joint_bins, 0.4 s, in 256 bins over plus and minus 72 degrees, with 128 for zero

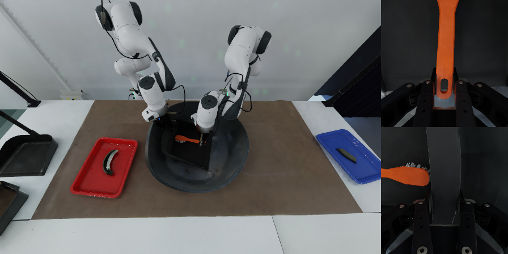R joints 29 3 -4 -128 12 136 32, 489 -138 97, 4 18 -98, -22 -96 -19, 40. L joints -37 24 0 -100 0 126 72, 561 61 56, 0 1 -100, -96 27 0, 24. Camera 977 -40 803, -58 4 -81, 3 100 3

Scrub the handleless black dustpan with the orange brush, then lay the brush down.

128 128 128 128 128 128 128 0 126 128 130 128 126 127 116 0
